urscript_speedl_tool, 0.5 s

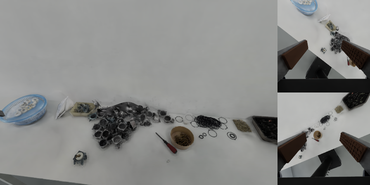R 503 294 235, -7 82 57, 77 41 -50, 75. L -486 356 273, 1 82 58, 78 -37 50, 75. Base. Head 0 39. Camera 798, 0 64 77, 100 -1 0

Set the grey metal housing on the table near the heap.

speedl(in_tool([0.000, 0.000, 0.000, 0.00, 0.00, 0.00]), a=5) # right
rq_move(3) # right
speedl(in_tool([0.000, 0.000, 0.000, 0.00, 0.00, 0.00]), a=5) # left
rq_move(0) # left
set_base([0.050, -0.006, 0.009])
set_head([0.00, 0.00])
